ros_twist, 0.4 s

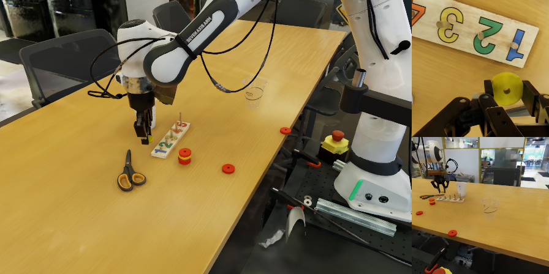R 610 222 53, 1 -2 -100, -48 88 -2, 37. Camera 29 830 587, 43 -72 -54, -86 -52 0

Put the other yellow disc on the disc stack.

twist: {linear: {x: -0.205, y: -0.030, z: 0.015}, angular: {x: 0.01, y: 0.00, z: -0.26}}
gripper: {position: 0.026}
